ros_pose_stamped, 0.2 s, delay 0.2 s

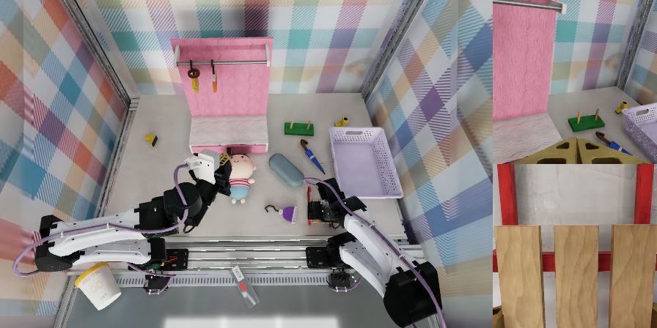R 152 -274 36, 30 -2 -95, -8 -100 0, 65. L 192 55 373, 90 -44 -3, -43 -89 16, 0. Camera -161 1 954, 50 0 -87, -1 -100 -1
right_pose: {position: {x: 0.1523, y: -0.2743, z: 0.0356}, orientation: {x: 0.988, y: -0.042, z: 0.151, w: 0.004}}
right_gripper: {position: 0.0651}
left_pose: {position: {x: 0.1921, y: 0.0545, z: 0.3726}, orientation: {x: 0.710, y: -0.103, z: 0.664, w: 0.210}}
left_gripper: {position: 0.0000}

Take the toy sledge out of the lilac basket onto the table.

right_pose: {position: {x: 0.1503, y: -0.2770, z: 0.0344}, orientation: {x: 0.988, y: -0.049, z: 0.146, w: 0.015}}
right_gripper: {position: 0.0238}
left_pose: {position: {x: 0.1921, y: 0.0544, z: 0.3729}, orientation: {x: 0.710, y: -0.103, z: 0.664, w: 0.211}}
